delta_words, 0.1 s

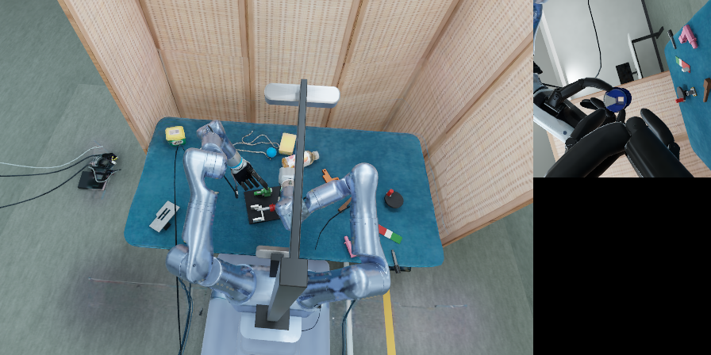R 72 1006 488, -51 85 -9, 10 16 98, 32, tips -31 98 112, -52 123 135, -52 87 95, -55 85 65, -70 83 53. L 15 1018 505, 94 2 -35, 8 96 28, 38, tips 23 98 119, 45 124 139, 38 76 82, 48 74 63, 62 70 51. Camera 1297, 2 88 47, 100 -2 0

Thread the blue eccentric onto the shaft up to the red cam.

R left 7 down 10 tipnear 1 ccw 1 close 32 L left 13 away 1 tipaway 2 cw 1 tipleft 1 open 6t500500500l500500500
